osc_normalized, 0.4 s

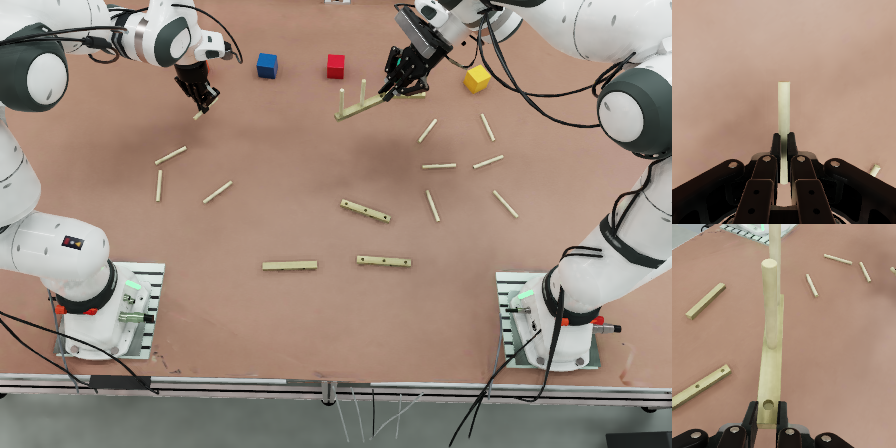R 427 -118 242, -34 61 -71, 87 49 0, 17. L 487 345 91, -14 0 -99, -53 -85 8, 8. Camera -315 0 1169, 40 -1 -91, 2 -100 2

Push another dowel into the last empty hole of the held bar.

[0.000, 0.000, 0.000, 0.000, 0.000, 0.000, 0.99, -0.021, -0.265, 0.185, -0.058, 0.242, 0.161, 1.00]
